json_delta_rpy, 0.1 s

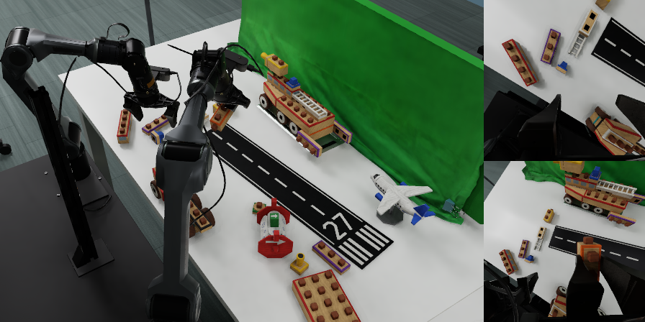R 369 87 221, 40 35 -85, 45 -88 -14, 31. L 229 234 135, 18 5 -98, 58 -81 7, 98. Camera -192 -832 994, 41 62 -67, 84 -55 0

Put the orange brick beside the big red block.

{"right": {"position": {"x": 6.6, "y": -22.1, "z": 7.8}, "rotation": {"roll": -0.5, "pitch": -0.4, "yaw": -1.4}, "grip": 0.00}, "left": {"position": {"x": 0.3, "y": 0.1, "z": 0.3}, "grip": 1.00}}
